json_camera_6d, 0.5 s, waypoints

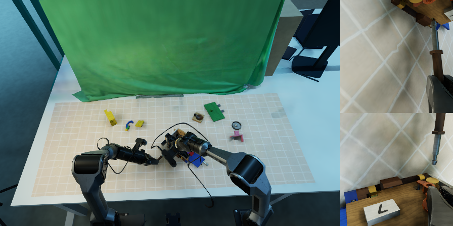R 11 172 1033, -28 27 92, -67 -74 1, 6. L -71 237 1025, 82 32 47, 50 1 -87, 8. Camera 1027, -2 -56 -83
{"right": {"position": [0.011, 0.172, 1.033], "rotation": [-0.688, 0.616, -0.384, -0.671, -0.742, 0.012], "gripper": 0.006}, "left": {"position": [-0.071, 0.237, 1.025], "rotation": [0.281, -0.947, 0.155, 0.496, 0.005, -0.868], "gripper": 0.008}}

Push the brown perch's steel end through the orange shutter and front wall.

{"right": {"position": [0.011, 0.172, 1.033], "rotation": [-0.688, 0.616, -0.384, -0.671, -0.742, 0.011], "gripper": 0.000}, "left": {"position": [-0.059, 0.227, 1.034], "rotation": [0.273, -0.948, 0.165, 0.500, -0.007, -0.866], "gripper": 0.000}}
